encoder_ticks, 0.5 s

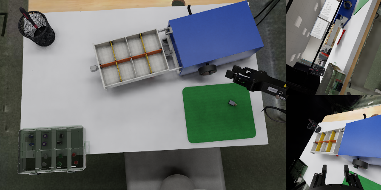R joints 20 81 -56 -127 102 4 1, 355 -100 203, 52 74 -42, 41 -65 -64, 39. L joints 59 25 -2 -63 74 -39 80, 41 370 37, 98 -19 -7, -15 -41 -90, 45. Camera 204 146 816, 17 -1 -98, -6 -100 0
2275,2964,1414,608,3204,2096,2056,39,2721,2336,2024,1328,2892,1605,2954,45

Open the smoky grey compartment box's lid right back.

2275,2964,1414,608,3204,2096,2056,41,2740,2221,1860,1197,2895,1817,2809,44
